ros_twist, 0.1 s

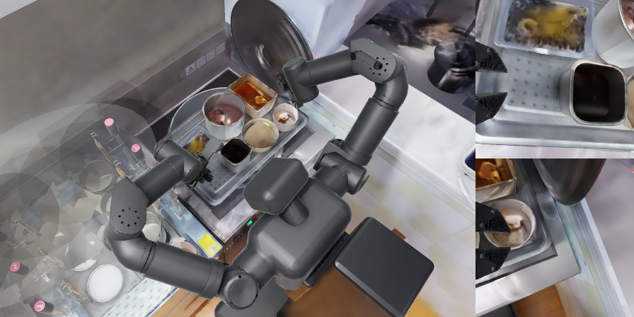R 331 -456 268, 1 -32 -95, -94 33 -13, 20. L 392 -11 182, 18 -32 -93, -98 -14 -14, 27. Camera -102 314 1331, 35 -35 -87, -71 -71 0

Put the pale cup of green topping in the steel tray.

right_twist: {linear: {x: 0.000, y: 0.000, z: 0.000}, angular: {x: 0.00, y: 0.00, z: 0.00}}
right_gripper: {position: 0.020}
left_twist: {linear: {x: -0.151, y: 0.182, z: -0.050}, angular: {x: 0.14, y: 0.03, z: 0.59}}
left_gripper: {position: 0.027}
